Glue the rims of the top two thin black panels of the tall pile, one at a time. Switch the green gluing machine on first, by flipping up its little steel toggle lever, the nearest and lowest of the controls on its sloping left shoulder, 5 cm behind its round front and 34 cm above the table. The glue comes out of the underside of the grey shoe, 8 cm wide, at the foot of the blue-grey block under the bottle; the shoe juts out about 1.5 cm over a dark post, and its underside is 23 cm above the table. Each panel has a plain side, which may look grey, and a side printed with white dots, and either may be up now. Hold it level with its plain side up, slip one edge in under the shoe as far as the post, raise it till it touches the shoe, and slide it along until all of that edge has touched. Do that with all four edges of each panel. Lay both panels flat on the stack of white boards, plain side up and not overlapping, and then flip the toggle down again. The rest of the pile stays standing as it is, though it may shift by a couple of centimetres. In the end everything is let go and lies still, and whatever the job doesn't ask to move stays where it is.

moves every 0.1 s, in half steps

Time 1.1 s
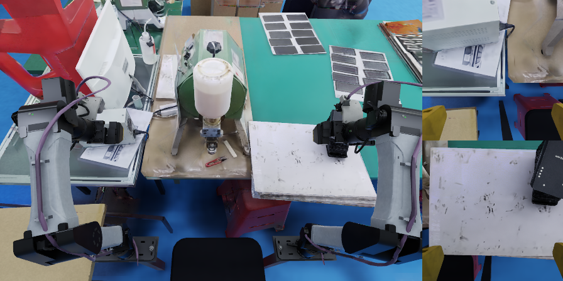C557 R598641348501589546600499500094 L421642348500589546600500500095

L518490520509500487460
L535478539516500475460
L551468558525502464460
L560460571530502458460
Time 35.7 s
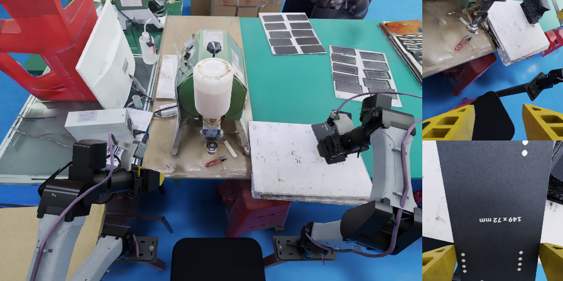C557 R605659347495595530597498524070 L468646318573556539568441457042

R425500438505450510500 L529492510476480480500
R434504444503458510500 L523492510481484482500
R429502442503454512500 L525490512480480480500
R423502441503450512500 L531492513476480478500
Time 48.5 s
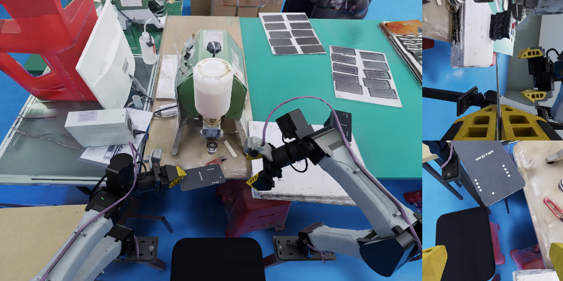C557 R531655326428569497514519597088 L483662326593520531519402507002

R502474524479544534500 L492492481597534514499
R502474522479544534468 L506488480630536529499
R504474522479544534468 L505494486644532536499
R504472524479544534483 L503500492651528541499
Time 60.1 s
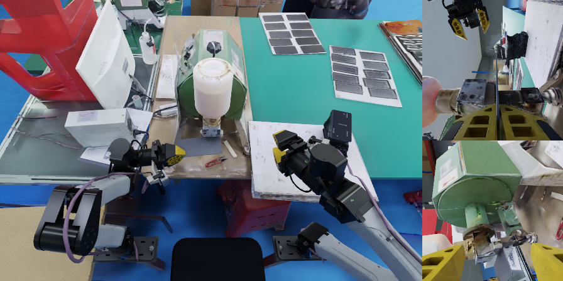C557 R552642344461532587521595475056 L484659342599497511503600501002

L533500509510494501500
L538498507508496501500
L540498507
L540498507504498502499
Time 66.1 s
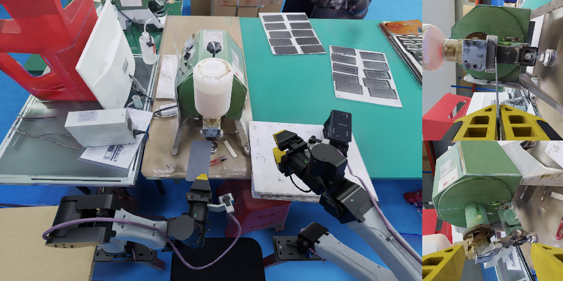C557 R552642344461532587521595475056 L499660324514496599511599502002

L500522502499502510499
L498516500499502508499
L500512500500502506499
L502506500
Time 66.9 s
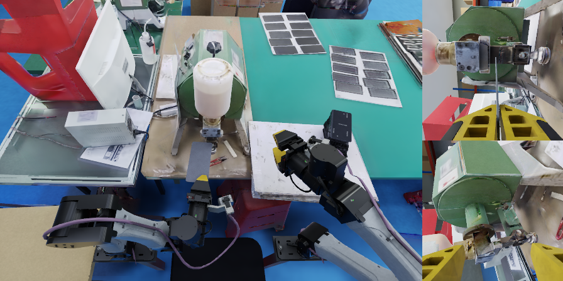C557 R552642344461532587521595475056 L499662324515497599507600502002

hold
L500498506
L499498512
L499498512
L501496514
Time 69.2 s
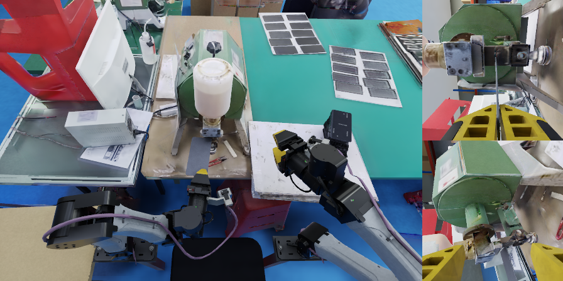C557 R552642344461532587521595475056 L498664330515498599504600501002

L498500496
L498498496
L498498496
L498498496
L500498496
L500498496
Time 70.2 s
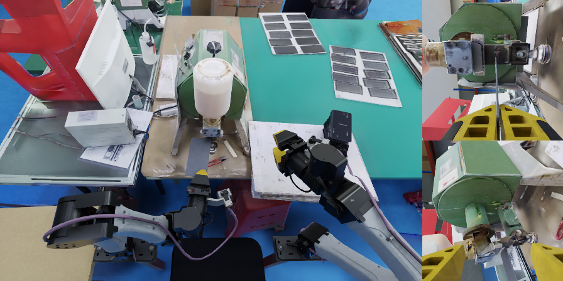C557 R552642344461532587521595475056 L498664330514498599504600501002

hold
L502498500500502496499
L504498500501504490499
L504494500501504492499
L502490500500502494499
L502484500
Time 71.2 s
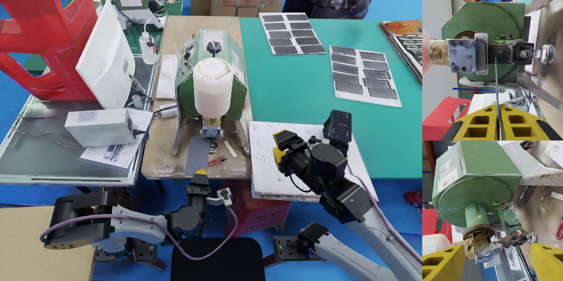C557 R552642344461532587521595475056 L498662330514498599506600502002

L504466500
L504468500
L504468500
L506468500
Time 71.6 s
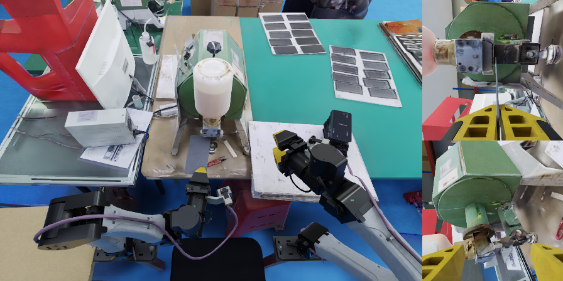C557 R552642344461532587521595475056 L498660330514497599507600502002

L506468500
L506466500
L504464500500502494500
L504464500501504492500
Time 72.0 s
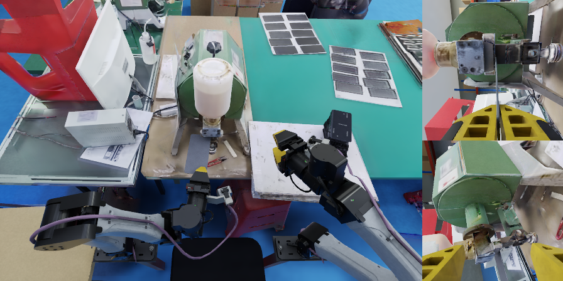C557 R552642344461532587521595475056 L498659330514498599503600501002

L504466500501504488500
L504466500501502488500
L506466500501502486500
L506466500501502486500
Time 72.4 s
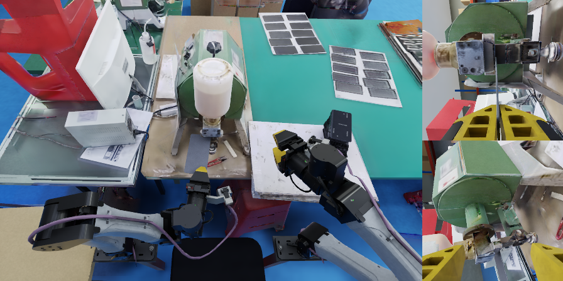C557 R552642344461532587521595475056 L498659330514499599501600501002

L504466500501502484500
L500500500500500500500
hold
hold
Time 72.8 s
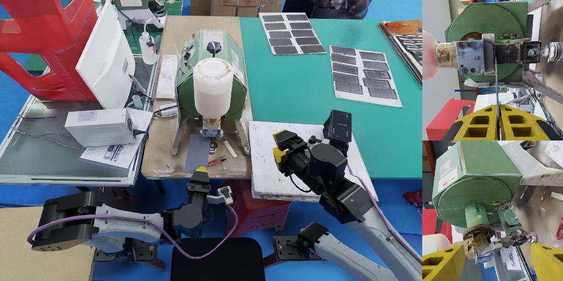C557 R552642344461532587521595475056 L498659330514499599501600501002

hold
L508502501500502494500
L514502501503506488500
L524502498503506488500
L532502497503506492500
L539500493502506498500
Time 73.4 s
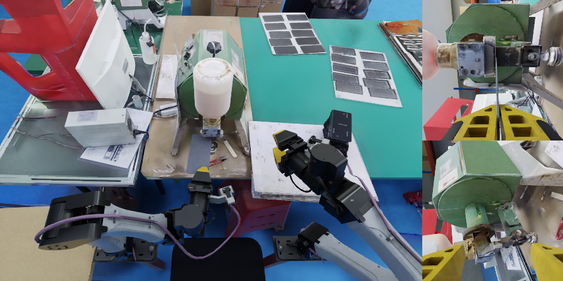C557 R552642344461532587521595475056 L500659330513498599505600502002

L545498492502506502500
L547500490504508504500
L549500490503508506500
L551500490503510506500
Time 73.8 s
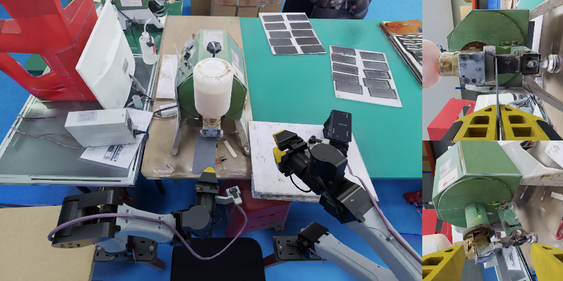C557 R552642344461532587521595475056 L504659329512497599503600502002

L551502490503510508499
L553502490501510508499
L555504489503512508499
L547504490501512508499
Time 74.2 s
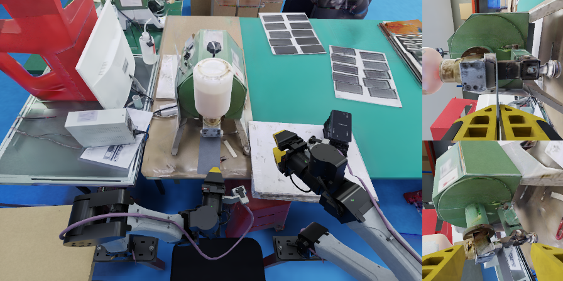C557 R552642344461532587521595475056 L508659330509497600502600502002

L539504489503514508499
L535504489503516508500
L533504489503518508500
L532514481501520508500
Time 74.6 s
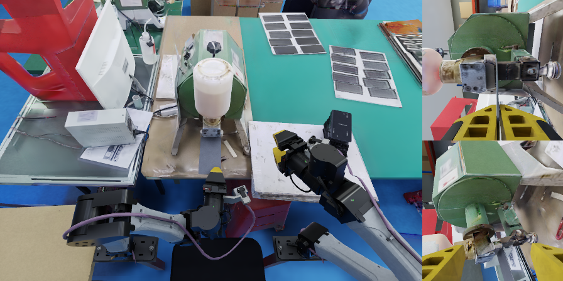C557 R552642344461532587521595475056 L509659329509497600502600503002

L530524474501520508500
L516526457501532508500
L494530447501536508499
L470526451501540506499
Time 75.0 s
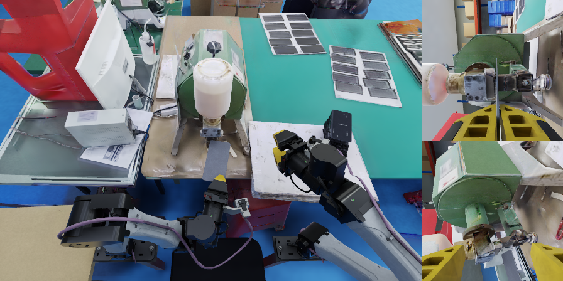C557 R552642344461532587521595475056 L511660322526496596501600504002

L455514464500536504499
L453506482498534504499
L459510491497534508499
L465516505497534516499
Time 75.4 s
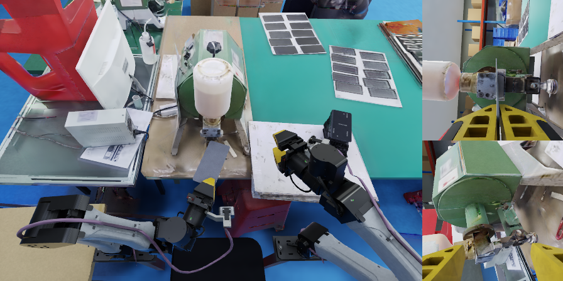C557 R552642344461532587521595475056 L505653318544493589510599503002

L471526514496534522500
L474532522496530526500
L478540518496530528499
L485550517493532532500
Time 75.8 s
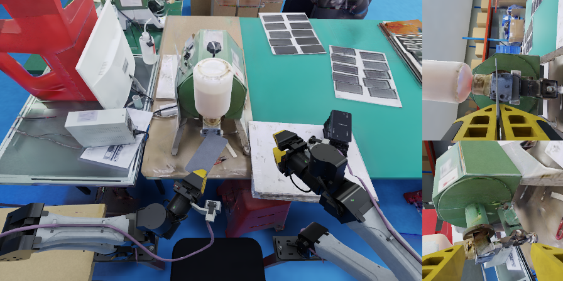C557 R552642344461532587521595475056 L499646321557490582511599504002

L487554517491532531500
L495560510462526495500
L503562508433518456499
L507560507408510426499
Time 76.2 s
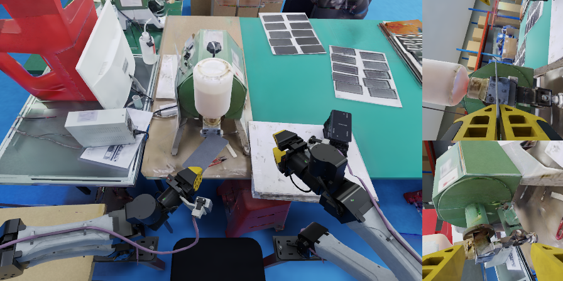C557 R552642344461532587521595475056 L497647322567493574523597488002

L503556506395506409499
R479508482503492506500 L497546510388502398499
R457516466507486511500 L493538511385498392499
R442526453511480515500 L491536511383498390499
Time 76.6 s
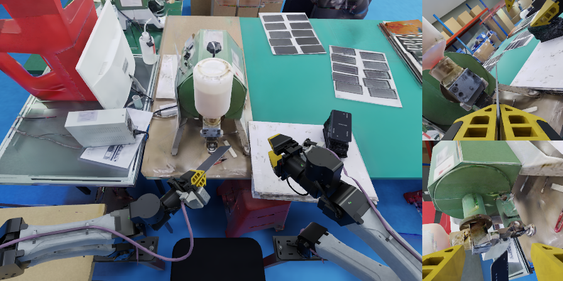C557 R546645340454531583522595477056 L499649321569497572560557444002

R442522453513482517500 L491536513383496390499
R447514459514486521500 L489532513383496388499
R445506461516488523500 L489532513383494388499
R445510463516488523500 L489532513383496390499
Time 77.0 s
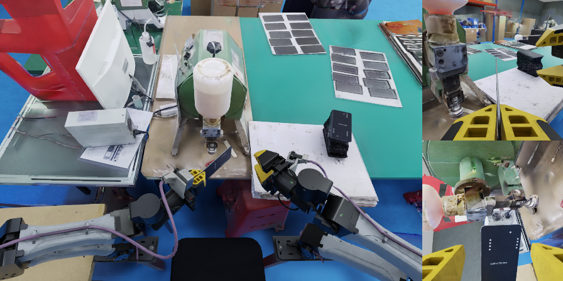C557 R536649331440523577518597486056 L499649321570498572570482431002

R445508463516488525500 L489532513385496390499
R453500466516490527500 L489532513390494397499
R458494472514492525500 L489532513401494408499
R466490479512496523500 L489534513414494423499
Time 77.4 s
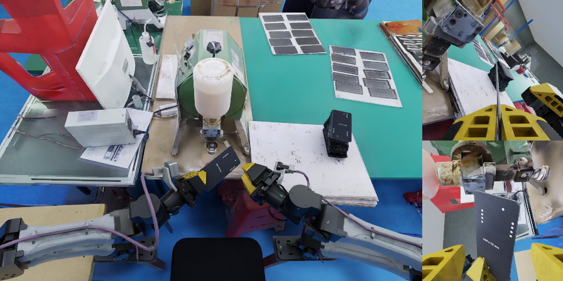C557 R526652324431513571511599493056 L499649321570498572543421455002

R481490490508500519500 L489534515438492449499
R485494493507500515500 L489534515449492460499
R489496493507500513500 L489534515456492468499
R485502489505498510500 L489534515458492470499
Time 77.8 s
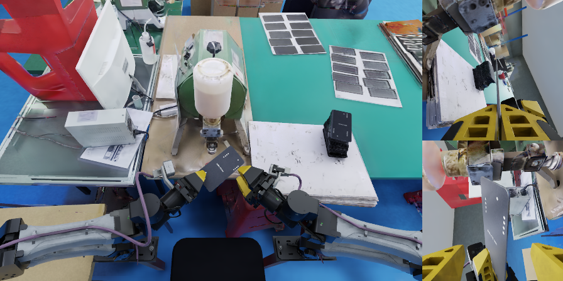C557 R523652321429506570505600496056 L499649321570497572521405477002

R485508489505498508500 L489534515464492475499
R489506491505498506500 L489534513468492479499
R489504493505498506500 L489534513469492481499
R491504493505498506500 L489534513469492483499
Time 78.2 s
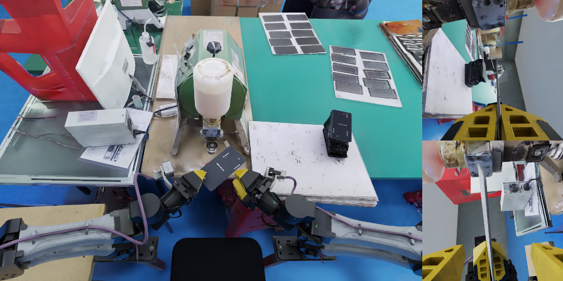C557 R520653320427503568502600498056 L499649321570497572506401490002

R489506493506498504500 L489534513471492486499
R494506496 L489534513479492492499
R498504498 L489534513486492499499
L489534513492492505499
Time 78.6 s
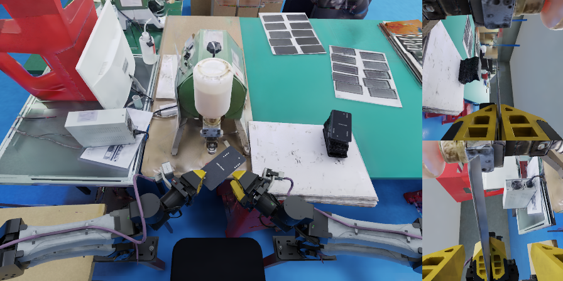C557 R519652319426501568500600499056 L499649321570497572498400498002

R502506500 L489534513493492507499
R502508500 L489534513493492507499
R502510500 L489534513493492509499
R502508500 L491534511495492510499
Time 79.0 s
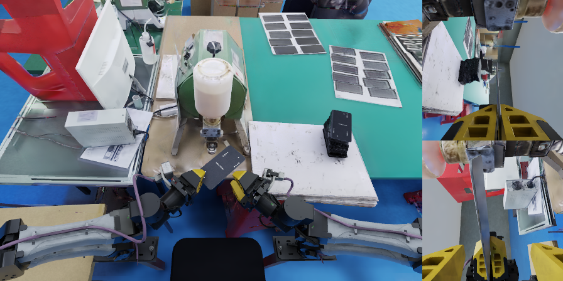C557 R519653319426501568500600500056 L498650322569498572498400500002

R502504500 L493532509497494510499
L496524506497496508499
L498516506498496506499
L500508502
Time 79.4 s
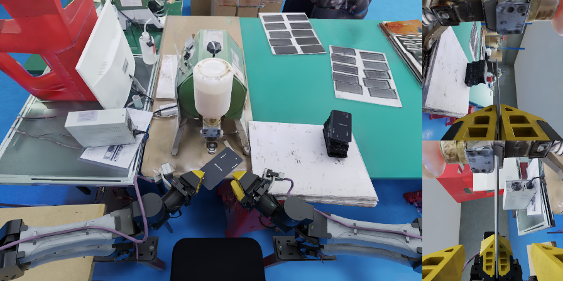C557 R519653319427501568501600500056 L498653323568502574501400501002

hold
hold
hold
hold
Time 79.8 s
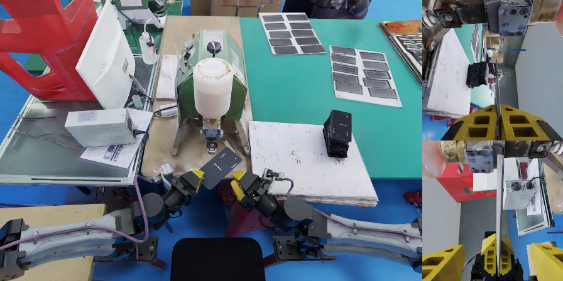C557 R519653319427501568501600500056 L497654323567503574502400502002

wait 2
R496502504
R489502507
R489500509
R487498511
R487492513
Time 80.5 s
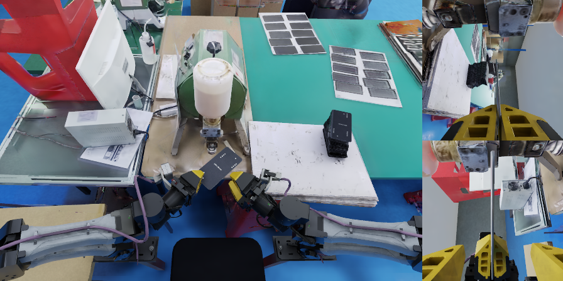C557 R518655320427503568503600499056 L497654323567503574502400502002

R489486513
R487484513500500506500
R485480511500500506500
R487476511501500508500
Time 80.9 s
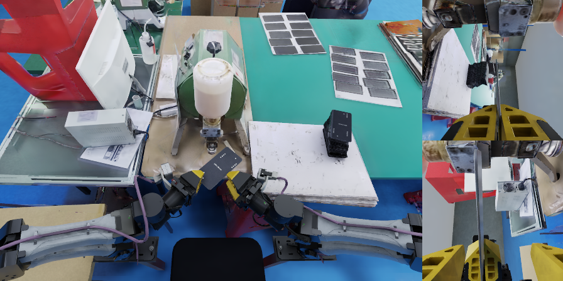C557 R516658321427505568506600498056 L497654323567503574502400502002

R487470513501500510500
R485466517501502512500
R485466515501500510500
R483466515501500510500
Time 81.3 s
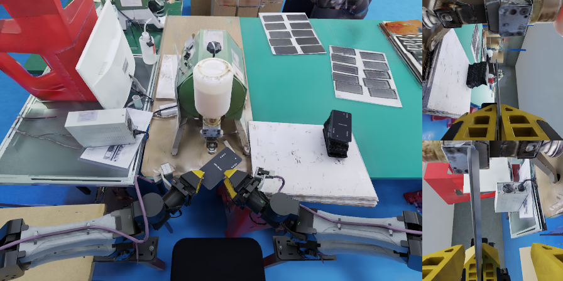C557 R514659323428505569506600498056 L497654323567503574502400502002

R485466515501500510500
R485468515501500510500
R485470515501500510500
R483468515501500510500
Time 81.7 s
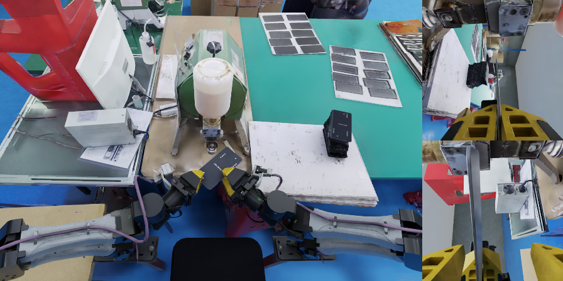C557 R513659324428505569506600498056 L497654323567503574502400502002

R483468515501500510500
R487468511501500510500
R493468509501500510500
R496470506501500510500
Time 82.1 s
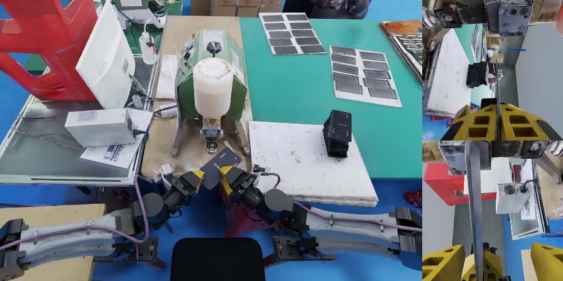C557 R511658325428505569505600498056 L497654323567503574502400502002

R496470506501500510500
R496472506501500510500
R496472506499500508500
R496478506499500508500
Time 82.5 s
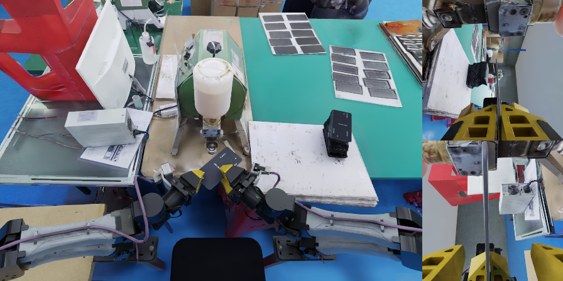C557 R511655326428502570503600499056 L497654323567503574502400502002

R496486504
hold
hold
hold
